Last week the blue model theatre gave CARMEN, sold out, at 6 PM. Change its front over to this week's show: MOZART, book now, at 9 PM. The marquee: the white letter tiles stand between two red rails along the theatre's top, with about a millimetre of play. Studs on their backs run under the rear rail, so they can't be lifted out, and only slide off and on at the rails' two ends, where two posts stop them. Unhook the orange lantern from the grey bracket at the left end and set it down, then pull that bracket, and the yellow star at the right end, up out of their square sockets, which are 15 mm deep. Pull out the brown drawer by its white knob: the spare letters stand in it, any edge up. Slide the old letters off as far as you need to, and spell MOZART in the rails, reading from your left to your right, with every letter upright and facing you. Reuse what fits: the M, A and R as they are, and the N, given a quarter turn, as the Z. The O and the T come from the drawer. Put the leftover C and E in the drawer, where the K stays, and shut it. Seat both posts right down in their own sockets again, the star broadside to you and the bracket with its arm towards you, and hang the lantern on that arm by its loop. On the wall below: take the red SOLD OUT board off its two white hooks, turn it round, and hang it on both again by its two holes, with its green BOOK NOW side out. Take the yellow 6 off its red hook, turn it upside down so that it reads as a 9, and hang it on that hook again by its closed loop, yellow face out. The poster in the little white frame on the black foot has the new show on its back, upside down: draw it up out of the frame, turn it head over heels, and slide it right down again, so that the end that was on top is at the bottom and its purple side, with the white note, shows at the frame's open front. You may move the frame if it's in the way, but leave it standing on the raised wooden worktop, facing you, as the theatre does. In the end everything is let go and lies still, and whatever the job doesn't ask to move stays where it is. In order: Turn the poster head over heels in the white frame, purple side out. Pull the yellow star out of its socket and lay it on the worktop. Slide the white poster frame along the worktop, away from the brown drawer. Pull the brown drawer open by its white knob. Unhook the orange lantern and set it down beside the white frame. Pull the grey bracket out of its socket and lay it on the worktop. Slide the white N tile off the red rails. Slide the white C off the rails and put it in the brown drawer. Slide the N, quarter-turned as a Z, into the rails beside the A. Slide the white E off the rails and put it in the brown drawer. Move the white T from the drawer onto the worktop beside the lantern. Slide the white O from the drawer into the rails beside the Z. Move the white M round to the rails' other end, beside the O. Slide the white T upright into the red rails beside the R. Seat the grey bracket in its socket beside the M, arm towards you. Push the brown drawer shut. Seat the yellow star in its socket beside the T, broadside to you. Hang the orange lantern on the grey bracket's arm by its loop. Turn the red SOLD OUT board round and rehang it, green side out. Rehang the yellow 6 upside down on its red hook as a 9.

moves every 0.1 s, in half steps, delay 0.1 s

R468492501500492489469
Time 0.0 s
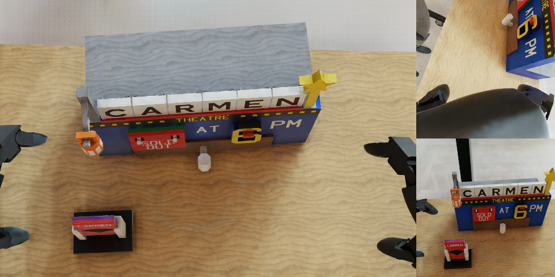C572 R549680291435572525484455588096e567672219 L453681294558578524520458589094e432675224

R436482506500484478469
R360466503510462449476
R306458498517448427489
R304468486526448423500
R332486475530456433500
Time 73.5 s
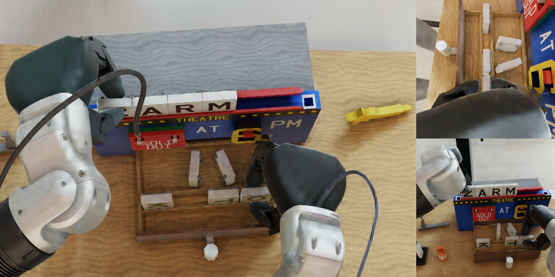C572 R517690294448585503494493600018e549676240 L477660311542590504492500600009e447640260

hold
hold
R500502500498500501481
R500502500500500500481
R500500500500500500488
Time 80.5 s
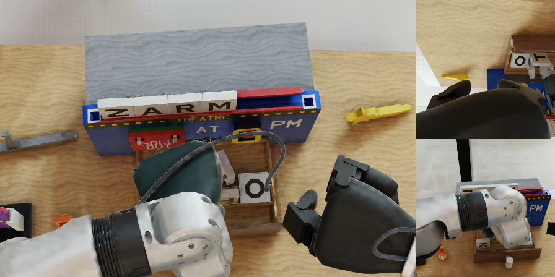C572 R536672289497586551400500493039e573660231 L504681292530595504492498600021e465641264

L501536513e506508500
L500542511e506510500
L497544510
L498528507
L498514505
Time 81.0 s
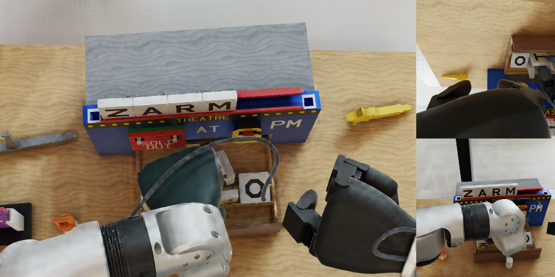C572 R536672289497586551400500493039e573660231 L504689293531595504492498600021e465644264

L499502503
hold
hold
L499502503503500501478
L499502503503500501478
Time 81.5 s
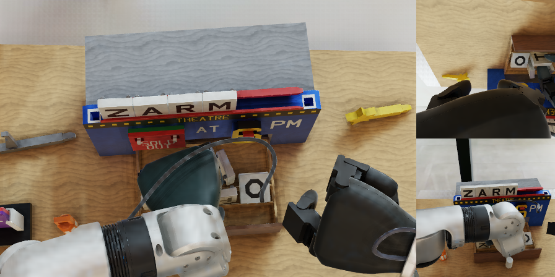C572 R536672289497586551400500493039e573660231 L504690293531595505492498600019e466645264

L500500500501502502485
L500500500501502502493
L500500500500500500493
L500500500500500500493
L500488500
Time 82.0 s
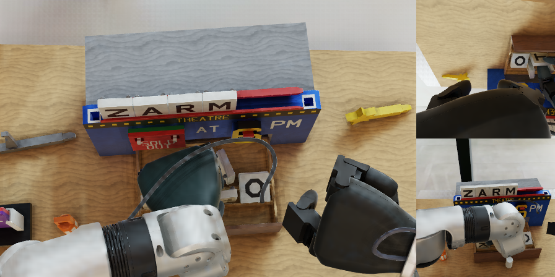C572 R536672289497586551400500493039e573660231 L504690293530595505492497600010e466644264

L499476498
L501456491
L504442483
R476514505498500501500 L497438480498502494493
R455528511496502501500 L486442482499506492493
